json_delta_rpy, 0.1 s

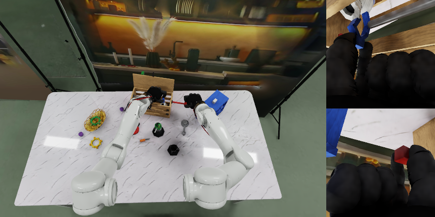R 588 -227 133, 13 63 -77, -98 22 1, 16, tips 4 -132 190, 6 -170 191, 10 -130 121, 20 -128 110, 29 -125 98. L 616 -81 161, -9 -52 -85, 97 -22 3, 12, tips -34 144 181, -34 177 181, -16 137 116, -2 136 108, 9 134 100. Camera -108 -41 1298, 50 -2 -87, -4 -100 0

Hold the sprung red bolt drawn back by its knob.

{"right": {"grip": 0.00}, "left": {"position": {"x": -0.3, "y": -1.0, "z": 0.4}, "grip": 0.00}}
